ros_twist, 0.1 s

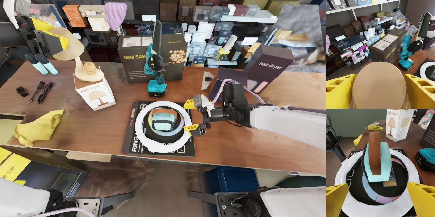R 301 -112 117, 11 93 -36, 99 -11 1, 93. L 485 319 346, 67 -67 -31, -72 -69 -7, 74. Camera 63 -7 548, 54 -2 -84, -2 -100 1

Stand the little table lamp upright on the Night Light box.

right_twist: {linear: {x: 0.000, y: 0.000, z: 0.000}, angular: {x: 0.00, y: 0.00, z: 0.00}}
right_gripper: {position: 0.094}
left_twist: {linear: {x: 0.000, y: 0.000, z: 0.000}, angular: {x: 0.00, y: 0.00, z: 0.00}}
left_gripper: {position: 0.034}
